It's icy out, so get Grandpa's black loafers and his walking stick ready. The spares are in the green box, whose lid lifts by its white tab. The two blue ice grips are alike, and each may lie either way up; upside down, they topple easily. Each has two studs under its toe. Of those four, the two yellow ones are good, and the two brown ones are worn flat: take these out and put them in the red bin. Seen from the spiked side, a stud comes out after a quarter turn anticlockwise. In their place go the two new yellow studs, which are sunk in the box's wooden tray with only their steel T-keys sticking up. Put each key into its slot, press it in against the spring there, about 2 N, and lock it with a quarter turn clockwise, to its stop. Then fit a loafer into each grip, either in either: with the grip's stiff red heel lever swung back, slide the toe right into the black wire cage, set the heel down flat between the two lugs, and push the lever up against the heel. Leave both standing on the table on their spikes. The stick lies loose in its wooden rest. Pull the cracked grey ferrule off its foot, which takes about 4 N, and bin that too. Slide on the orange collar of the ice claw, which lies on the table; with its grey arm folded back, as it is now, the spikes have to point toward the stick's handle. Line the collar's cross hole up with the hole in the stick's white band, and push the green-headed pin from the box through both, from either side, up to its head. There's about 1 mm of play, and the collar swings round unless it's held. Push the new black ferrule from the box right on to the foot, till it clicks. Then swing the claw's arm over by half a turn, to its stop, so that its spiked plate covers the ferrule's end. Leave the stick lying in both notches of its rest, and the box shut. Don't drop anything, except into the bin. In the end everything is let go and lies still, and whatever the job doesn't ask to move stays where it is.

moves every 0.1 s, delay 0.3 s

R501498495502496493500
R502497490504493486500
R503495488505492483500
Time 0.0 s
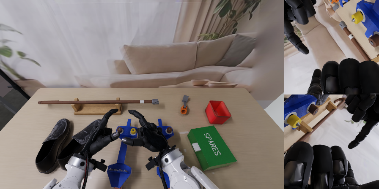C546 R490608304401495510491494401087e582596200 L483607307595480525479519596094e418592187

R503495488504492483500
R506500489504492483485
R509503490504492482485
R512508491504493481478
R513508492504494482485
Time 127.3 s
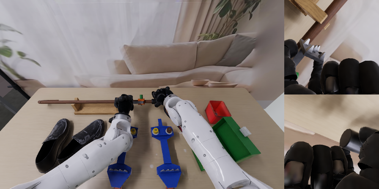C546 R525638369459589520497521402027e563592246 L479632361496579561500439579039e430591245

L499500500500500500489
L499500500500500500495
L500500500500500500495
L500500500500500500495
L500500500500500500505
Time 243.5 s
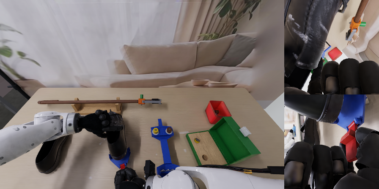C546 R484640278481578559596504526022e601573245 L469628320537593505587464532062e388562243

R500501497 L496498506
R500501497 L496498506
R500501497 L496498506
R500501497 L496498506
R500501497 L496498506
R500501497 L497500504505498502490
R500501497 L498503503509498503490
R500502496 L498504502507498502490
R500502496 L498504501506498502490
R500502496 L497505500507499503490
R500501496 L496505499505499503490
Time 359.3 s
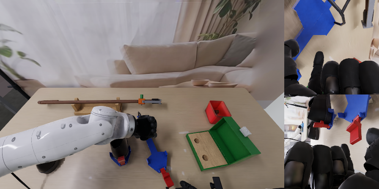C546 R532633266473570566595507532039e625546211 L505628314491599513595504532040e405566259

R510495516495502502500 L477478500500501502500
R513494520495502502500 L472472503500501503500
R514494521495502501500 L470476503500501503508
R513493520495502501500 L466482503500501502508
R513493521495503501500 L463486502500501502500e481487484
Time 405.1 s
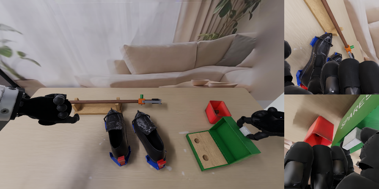C546 R611618308460592494509498400029e627526210 L431593316471590531593519531053e373532221

R468493494502499485500
R470494495502498491500
R468498495502498491500
R468500495503500485500
R470500495501499491500
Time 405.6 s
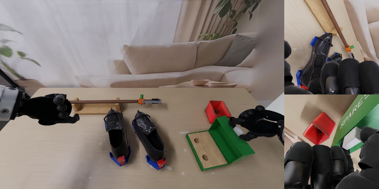C546 R598614306484599497509499400029e626521208 L431593316471590531593519531053e373532221

R468504494501498492500
R468507495502499485500
R471506495501500491500
R472511494501500492500
R472514495503500485500
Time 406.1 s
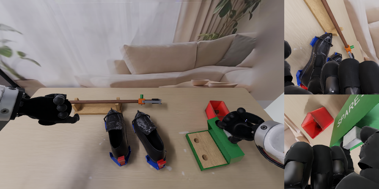C546 R586616305511599502509501400028e626529211 L431593316471590531593519531053e373532221

R475513494501500492500
R476517494500500492500
R477520495502500485500
R479518494500500491500
R484519495500500492500
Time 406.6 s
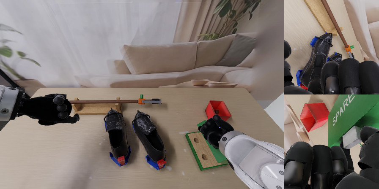C546 R575621303531595505509502400028e623551218 L431593316471590531593519531053e373532221

R487519497501500489500
R486521496500500489500
R493513497500500494500
R495512498500500495500
R496512498500500494500
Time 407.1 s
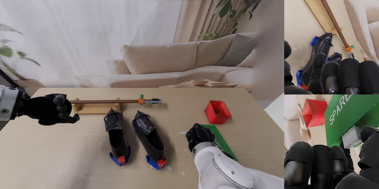C546 R566630302549587507510503401028e614569223 L431593316471590531593519531053e373532221

R496513498500500494500
R498510499500500495500
R499509499500501496500
R500508499500501496500e491510497
R499508499500500496500e492510496
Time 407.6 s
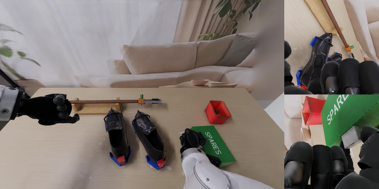C546 R563635301556582509510503401028e608576225 L431593316471590531593519531053e373532221

R499508498500500496500
R500505499500501497500
R501503499
R502501499
R502501499
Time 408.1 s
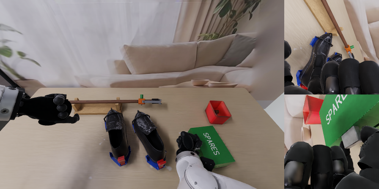C546 R562638301561579509510504401028e605580225 L431593316471590531593519531053e373532221

R502501499
R502501499
R502501499
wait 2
R501503500
R501505500
R500504500500500500529
R499501500500499500529
R498499501500499501514
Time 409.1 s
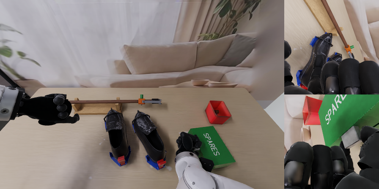C546 R562640301561578508510503401028e604581225 L431593316471590531593519531053e373532221

R498498501
R497498502
R497498502
R498498502
R498498501
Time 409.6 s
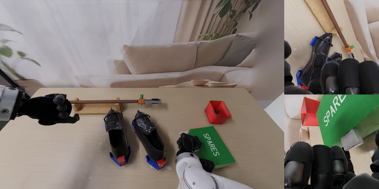C546 R563641300562578508510502400051e604581225 L431593316471590531593519531053e373532221

hold
R491488499
R484476498
R489461500
R501453501e507494498
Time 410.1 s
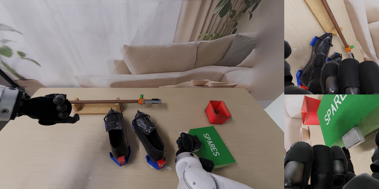C546 R562639301561579508510502401051e604580225 L431593316471590531593519531053e373532221

R509449502e510491495
R510451500
R506470500
R502488502
hold
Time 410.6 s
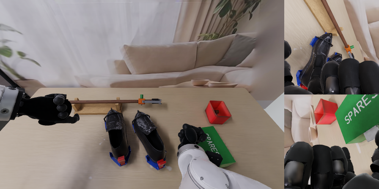C546 R561618300561579508510502401051e606579225 L431593316471590531593519531053e373532221

hold
hold
hold
hold
hold
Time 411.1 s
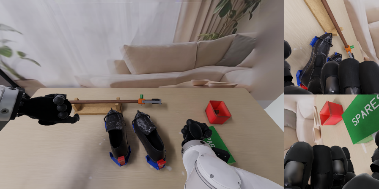C546 R562615300561579509510503401051e607577225 L431593316471590531593519531053e373532221

hold
hold
hold
hold
hold
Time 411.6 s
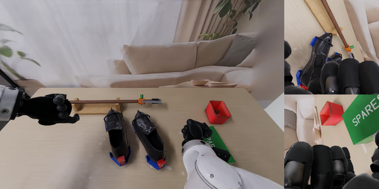C546 R562615300561579509510503401051e608577225 L431593316471590531593519531053e373532221

hold
hold
hold
hold
hold
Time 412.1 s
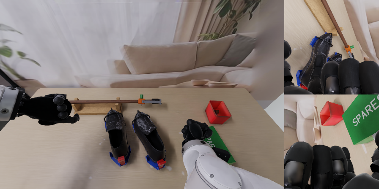C546 R562615300561579508510503401051e608577225 L431593316471590531593519531053e373532221

done
